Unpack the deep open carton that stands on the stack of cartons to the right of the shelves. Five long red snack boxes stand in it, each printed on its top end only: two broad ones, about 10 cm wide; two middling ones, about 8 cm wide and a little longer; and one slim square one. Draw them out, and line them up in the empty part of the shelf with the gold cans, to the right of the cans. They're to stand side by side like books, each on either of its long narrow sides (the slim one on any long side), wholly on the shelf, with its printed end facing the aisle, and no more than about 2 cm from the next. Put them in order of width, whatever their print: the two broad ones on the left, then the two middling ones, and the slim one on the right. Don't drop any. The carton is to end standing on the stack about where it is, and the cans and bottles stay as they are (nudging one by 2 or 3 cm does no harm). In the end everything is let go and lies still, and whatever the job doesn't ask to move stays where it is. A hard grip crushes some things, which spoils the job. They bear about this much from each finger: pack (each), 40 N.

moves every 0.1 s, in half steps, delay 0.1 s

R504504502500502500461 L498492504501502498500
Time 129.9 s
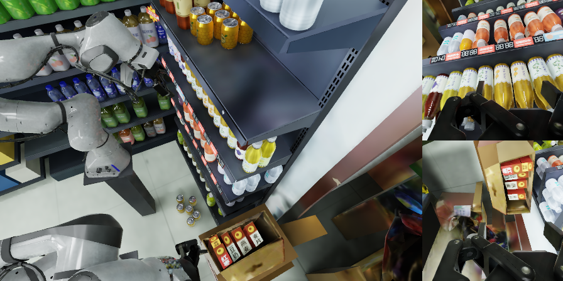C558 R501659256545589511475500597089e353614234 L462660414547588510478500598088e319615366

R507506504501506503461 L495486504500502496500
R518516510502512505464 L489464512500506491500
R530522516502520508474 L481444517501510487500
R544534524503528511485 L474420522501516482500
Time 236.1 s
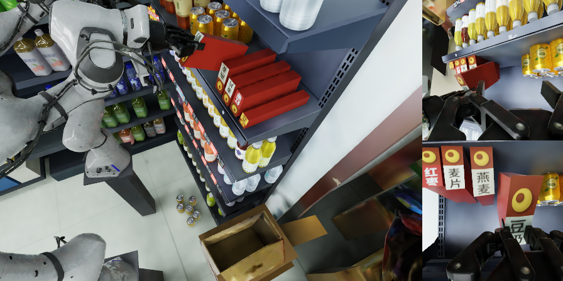C558 R495597398583540539457499590026e389594270 L441596433584552483519500598088e306632389

R558548536505494487490
R553552536505494487490
R546556532502494488490
R538558526501496489490
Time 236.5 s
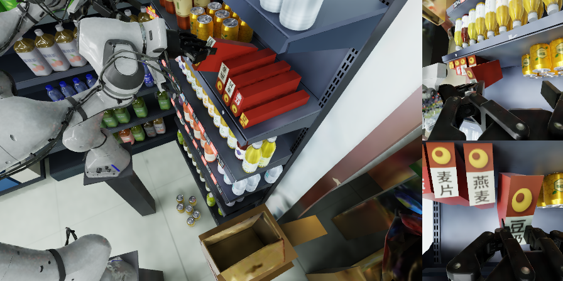C558 R504603402584536541456498590026e391595276 L441596433584552483519500598088e306632389

R531558519500496491490
R525560513499498493490
R520558509498498495490
R518556508
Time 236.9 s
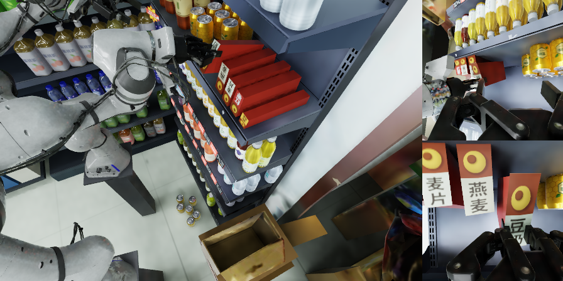C558 R507608404585532542456498590026e391597280 L441596433584552483519500598088e306632389

R517554507
R517548507
R517546507
R517546507
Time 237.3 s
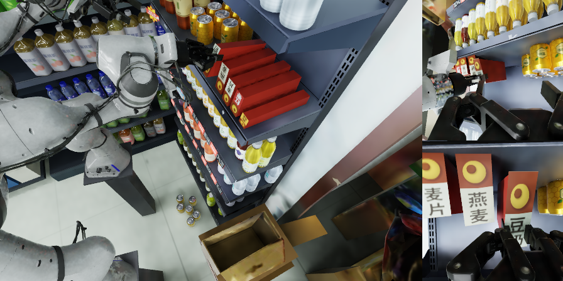C558 R508611405585532542456499590026e390598282 L441596433584552483519500598088e306632389

R517546507
R515542506
R513536505
R511532504
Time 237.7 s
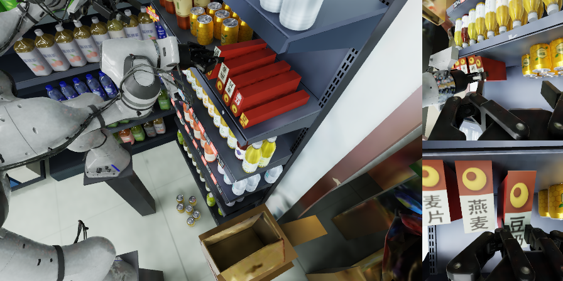C558 R509614405585532542456499590026e390599284 L441596433584552483519500598088e306632389

R511530504
R511528504
R510524503
R505516503
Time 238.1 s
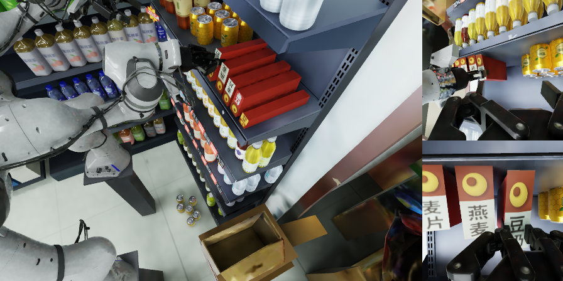C558 R510616405585531543455499589026e390600285 L441596433584552483519500598088e306632389

R502508501
hold
R497496501
R497496501
